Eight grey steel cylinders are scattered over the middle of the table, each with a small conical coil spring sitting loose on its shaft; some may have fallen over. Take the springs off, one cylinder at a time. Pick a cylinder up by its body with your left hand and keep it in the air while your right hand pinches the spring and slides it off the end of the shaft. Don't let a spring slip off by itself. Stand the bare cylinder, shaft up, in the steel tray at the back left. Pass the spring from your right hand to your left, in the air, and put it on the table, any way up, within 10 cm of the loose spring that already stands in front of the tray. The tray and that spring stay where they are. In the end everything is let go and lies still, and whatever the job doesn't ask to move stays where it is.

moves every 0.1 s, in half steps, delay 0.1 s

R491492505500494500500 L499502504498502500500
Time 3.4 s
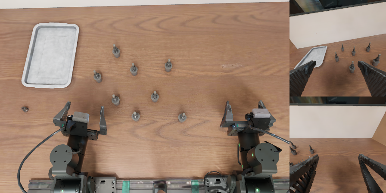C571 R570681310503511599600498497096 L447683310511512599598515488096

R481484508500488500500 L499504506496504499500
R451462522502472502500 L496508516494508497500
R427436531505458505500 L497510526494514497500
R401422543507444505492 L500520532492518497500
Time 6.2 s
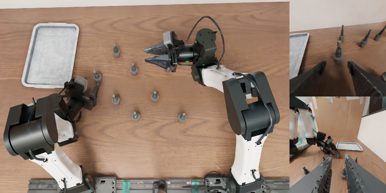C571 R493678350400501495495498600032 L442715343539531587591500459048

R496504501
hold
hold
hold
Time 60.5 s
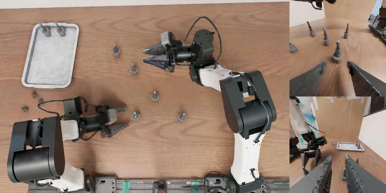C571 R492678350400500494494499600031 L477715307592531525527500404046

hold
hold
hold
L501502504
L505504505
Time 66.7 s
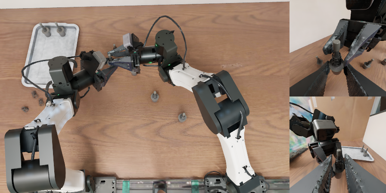C571 R464678348400499490490498600031 L467689349572531562565501424026

R498504500498500500495
R498504500498500500495
R498504500498500500490
R500500500498500500490
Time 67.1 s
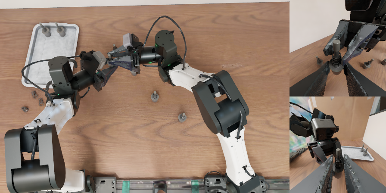C571 R463679348400500491491499600025 L467689349572531562565501424026

R500500498498500500490
R500498500500500500491
R500492500500500500492
R500486500500500500493
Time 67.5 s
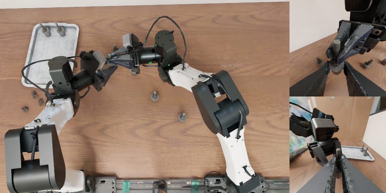C571 R463679348400500491491499600015 L467689349572531562565501424026

R500464500500500500495
R502444498500500500495
R502420498504500503505
R504396497507500505500
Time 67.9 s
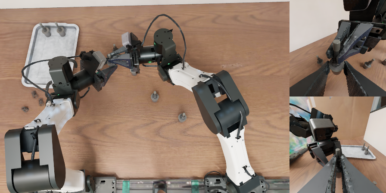C571 R463679349401502490490504599014 L467689349571532563566501425026

R504384497511500508500
R505372495515500508500 L503502496
R505374495519500511500 L503506494
R507376493522500513500 L503508492
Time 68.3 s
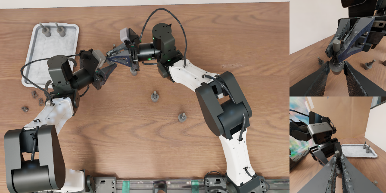C571 R463676349401504490490510599014 L466688350571531563566502425026

R507392493522502513500 L503510492
R507404493519502511500 L503510492
R507412495519502511500 L503512494
R507412495519502511500 L503512494
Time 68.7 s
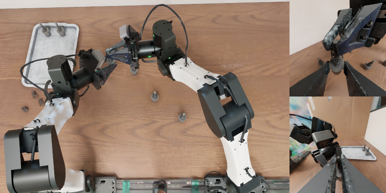C571 R463672349401503489490508599014 L466687350572530563565502424026

R507412495519502511500 L503512494
R507412495519502511500 L501512494
R507414495519502511500 L501510494
R507418495517502510500 L503512494
R504450497511502506500 L498504502
R502522502 L492496511
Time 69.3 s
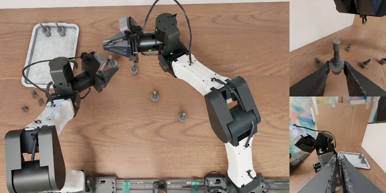C571 R464655348401497490490495599014 L468689348573531560564500423026

R497568510485500492500 L490496513
R497572510485500490500 L490496513
R497568508485500492500 L490494511
R499552504489500492500 L492492511
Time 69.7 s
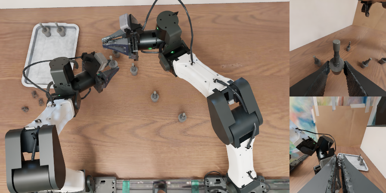C571 R463656348400498491491496599014 L468690348573532560564499423026

R500528502 L495492509
R500506500 L495492509
L495492509
L497492508
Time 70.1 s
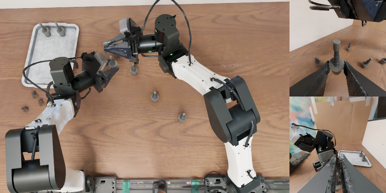C571 R463661348400500491491500600014 L468690348573532561564500423026

L497494506
L498498502
hold
hold
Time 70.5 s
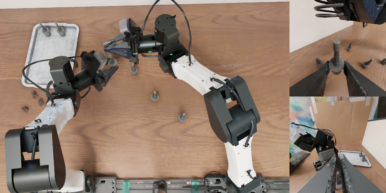C571 R463661348400500491491500600014 L468689349573531561564501423026

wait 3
R508498499496500501500 L482500498500496498490
R516502500490500503500 L466500496500494498490
R516510498471502502500 L423506506498482498490
R516516498453504502500 L391512516498474498490
R510522499435508503500 L369520541498468498490
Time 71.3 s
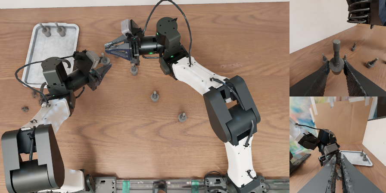C571 R464662348400498491491505599014 L458689351567531568571501429026

R504524503425510504500 L367524563498464498490
R495526505415512503500 L370524582500462498490
R491532507411512504500 L371524592498458498490
R483534504411512504500 L372530600496454497490
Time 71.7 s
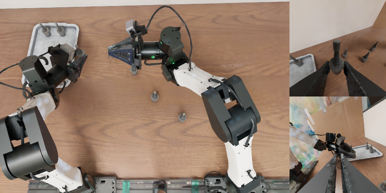C571 R466666348400495497495536593014 L436692363551529581584503446026

R478538501409512504500 L371536604495450495490
R476538499410512506500 L373546606495448495490
R478536501412512506500 L373556606495448495490
R477536503412512506500 L401574590495454495490
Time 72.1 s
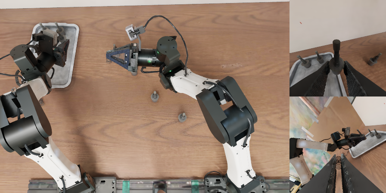C571 R463672347400494506499575566014 L413698384529529591595503469026

R477536503412512506500 L428588573495462495490
R478534501416512507500 L461590551495472495490
R478534501420512508500 L483586538495480495490
R482532502430512507500 L495562524496488497490
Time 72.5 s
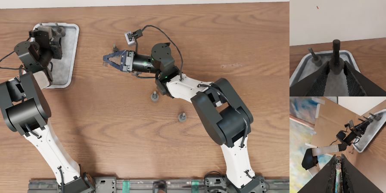C571 R460676347401495513500593536014 L403711393514530594599501484026

R484530502439510504500 L506540519498492498490
R488526502453508504500 L506518513
R492518501467506504500 L507506509
R494514499480504501500 L507504505
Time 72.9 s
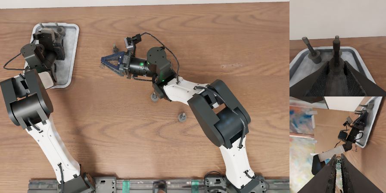C571 R458680347402498519499600507014 L402717396511530595599501489026

R494512497486502500500 L508506503
R494510497492500501500 L510506503
R495506495 L510506503
R495508495 L510506503
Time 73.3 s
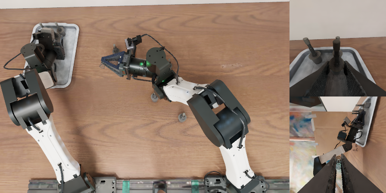C571 R458681347402499520499600503014 L403717396510530595599501489026

R495506495 L506506501
R496504497 L500504500
hold
hold
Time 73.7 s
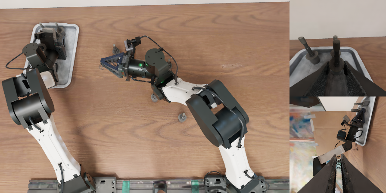C571 R457682347402499520499600501014 L403718396510530595599500489026

hold
hold
hold
L498506500
L500512500
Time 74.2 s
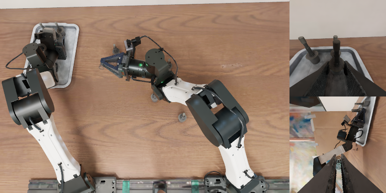C571 R457681347402499520499600501014 L403718396510530595599500489026

L500514500
L498514498
L498506500
hold
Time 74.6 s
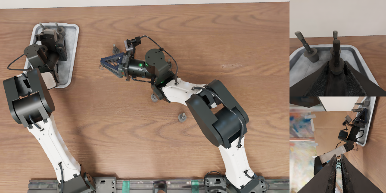C571 R457681347402499520499600501014 L404720396510531595599500489026

L498498500500500500514
L498498500500500500514
L500498500500500500509
hold
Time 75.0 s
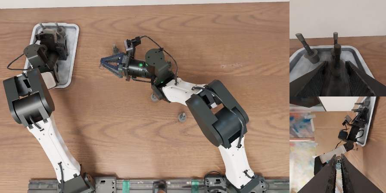C571 R457681347402499520499600501014 L403719396510530595599501489038

L501488494
L499472492
L499430476
L499384462
L512352427501504504500
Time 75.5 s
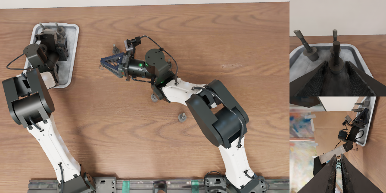C571 R457682347402499520499600501014 L404718395511533594599499489038

L518350397499506506500
L534386367491510507500
L546416355487512506500
L558436350483516508500
